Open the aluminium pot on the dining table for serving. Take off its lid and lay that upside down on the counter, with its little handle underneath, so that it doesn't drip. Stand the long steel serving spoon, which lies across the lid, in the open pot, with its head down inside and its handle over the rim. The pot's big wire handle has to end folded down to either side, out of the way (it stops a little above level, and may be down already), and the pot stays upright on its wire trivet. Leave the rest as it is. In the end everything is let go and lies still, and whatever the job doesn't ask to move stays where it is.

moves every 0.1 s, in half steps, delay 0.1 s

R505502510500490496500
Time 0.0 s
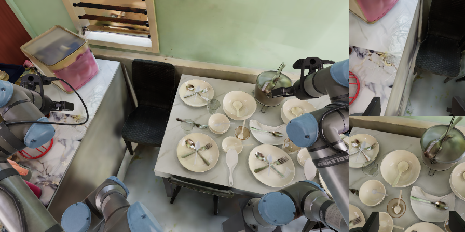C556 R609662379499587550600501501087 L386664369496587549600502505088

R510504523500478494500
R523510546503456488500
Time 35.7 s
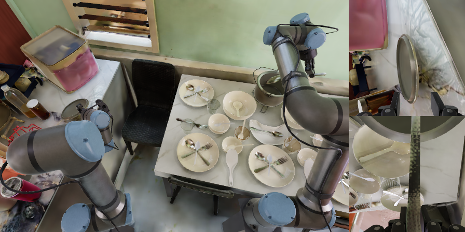C556 R677703439551582476543500590020 L370730409440560553545580461042

R490614505
R494576504
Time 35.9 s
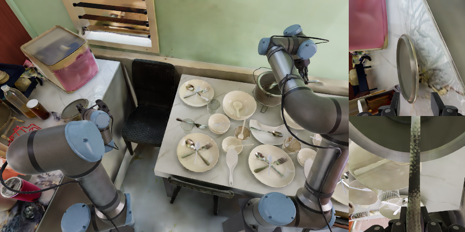C556 R677713439551582476543500590020 L370730409440560553545580461042

R496552504
R500522502
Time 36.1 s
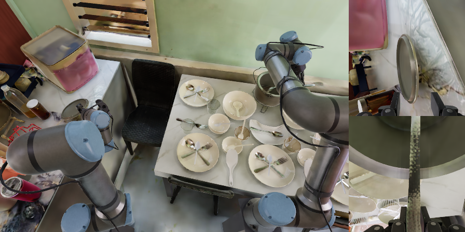C556 R676718439551582476543500590020 L370730409440560553545580461042

R500512500
hold
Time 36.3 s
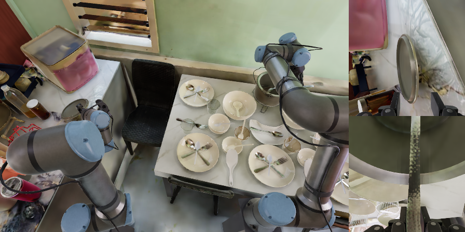C556 R676720439551582476543500590020 L370730409440560553545580461042

hold
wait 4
R500500500500500500525
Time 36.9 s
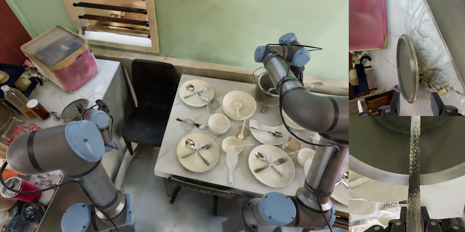C556 R676720439551582476543500590020 L370730409440560553545580461042

R500500500500500500525
R498498502500500500525
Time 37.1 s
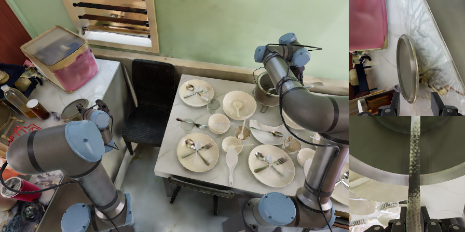C556 R676720439551582476543500590030 L370730409440560553545580461042

R498498502500500500515
R492486505
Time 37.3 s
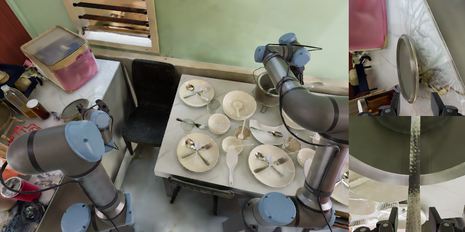C556 R676720439551582476543500590044 L370730409440560553545580461042

R485476507
R471452514
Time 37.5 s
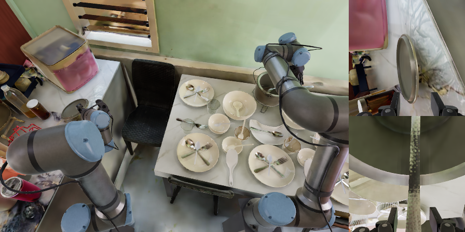C556 R675718440551582476543500590045 L370730409440560553545580461042

R461436519
R446412526
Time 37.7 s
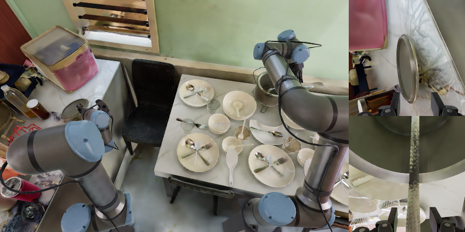C556 R673715441551582475543500590045 L370730409440560553545580461042

R442404528
R450422523
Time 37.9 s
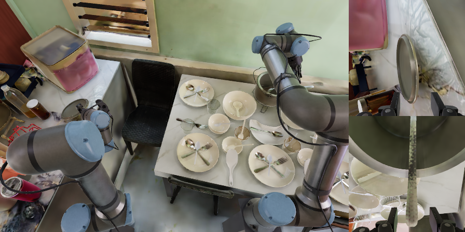C556 R666704444551582476543500590045 L370730409440560553545580461042

R465444518
R483474507
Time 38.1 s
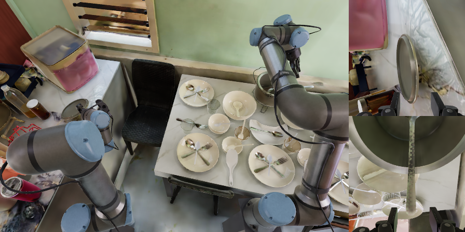C556 R663700445551582476543500590045 L370730409440560553545580461042

R494488504
hold
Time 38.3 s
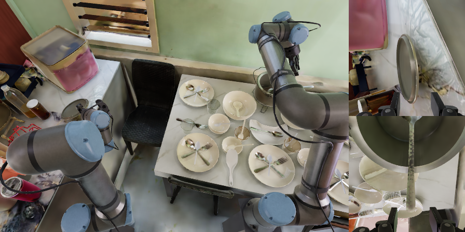C556 R662698446551582476543500590045 L370730409440560553545580461042

hold
hold
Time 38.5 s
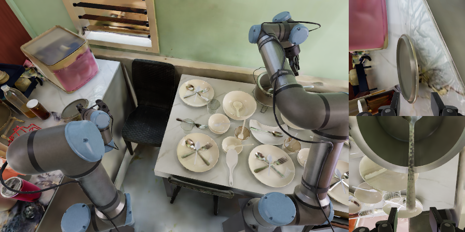C556 R662698446551582476543500590045 L370730409440560553545580461042

hold
hold
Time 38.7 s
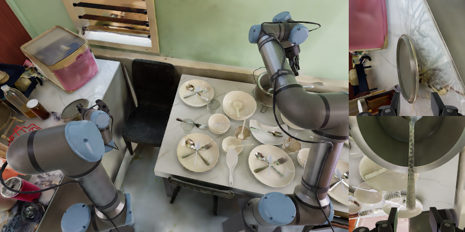C556 R662698446551582476543500590045 L370730409440560553545580461042

hold
hold
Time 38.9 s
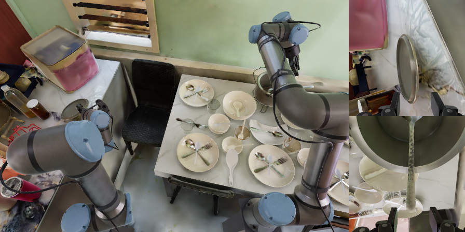C556 R662698446551582476543500590045 L370730409440560553545580461042

hold
hold
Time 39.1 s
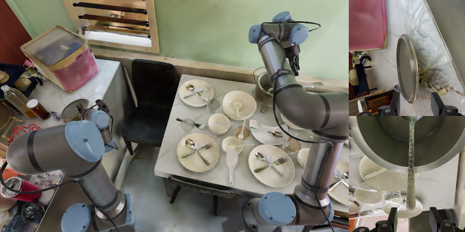C556 R662698446551582476543500590045 L370730409440560553545580461042

hold
hold
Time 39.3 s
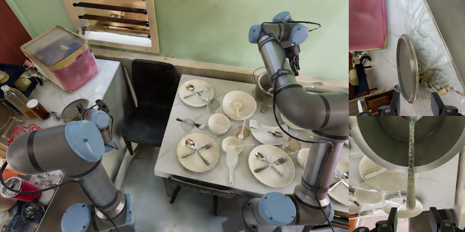C556 R662698446551582476543500590045 L370730409440560553545580461042

hold
hold
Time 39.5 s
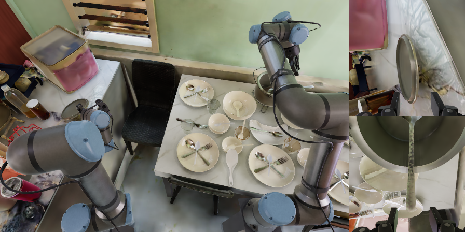C556 R662698446551582476543500590045 L370730409440560553545580461042

done
